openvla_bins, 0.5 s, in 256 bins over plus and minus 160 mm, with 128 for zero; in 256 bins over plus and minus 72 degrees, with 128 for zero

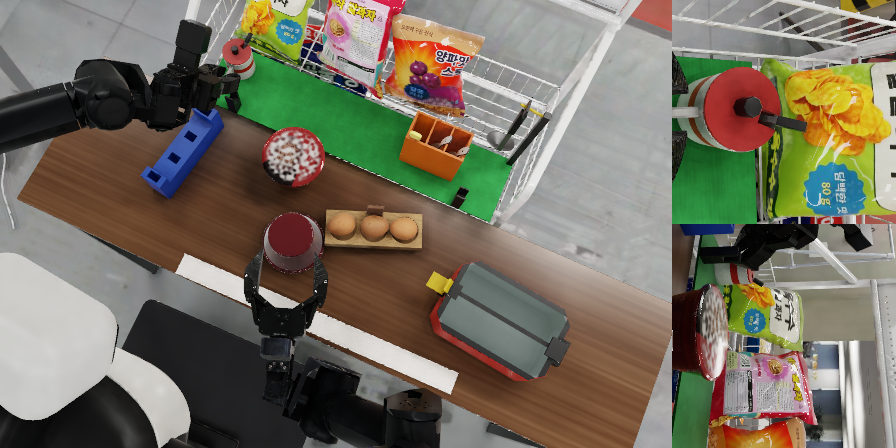R -84 39 1152, 7 -97 23, 100 7 -1, 92. L -215 -301 1274, 26 -39 88, 91 40 -9, 23. Camera 1249, 0 -24 -97

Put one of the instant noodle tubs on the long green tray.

128 128 128 128 128 128 254 125 165 75 129 133 138 66
